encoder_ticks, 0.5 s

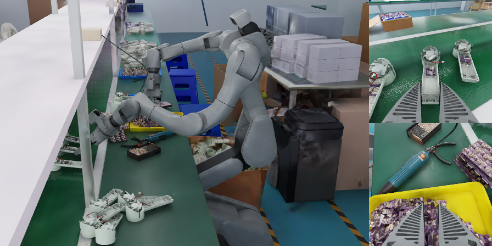R joints -120 -84 38 -102 21 -13 71, 220 -385 58, 8 38 -92, 98 -20 0, 32. L joints 42 4 33 -87 -34 57 21, 550 -60 34, 70 -30 -65, -39 -92 0, 45. Base. Camera 248 1780 822, -9 -94 -34, -100 9 0
679,1097,2483,886,2282,1896,2861,32,2525,2099,2423,1061,1666,2700,2285,45,0,0,2048

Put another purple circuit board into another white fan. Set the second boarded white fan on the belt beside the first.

679,1096,2484,886,2282,1896,2860,34,2525,2100,2423,1061,1663,2700,2287,60,0,0,2048
